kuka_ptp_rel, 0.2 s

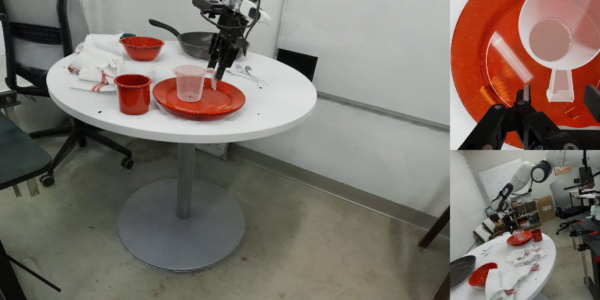R joints -13 69 -13 -52 15 103 5, 672 -224 85, -24 14 -96, 49 87 0, 59. Camera 27 -766 361, 69 50 -53, 64 -76 10

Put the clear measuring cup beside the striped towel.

PTP_REL {A1 -0.09, A2 0.08, A3 0.04, A4 0.13, A5 0.11, A6 0.13, A7 0.16}
GRIP(18.3)
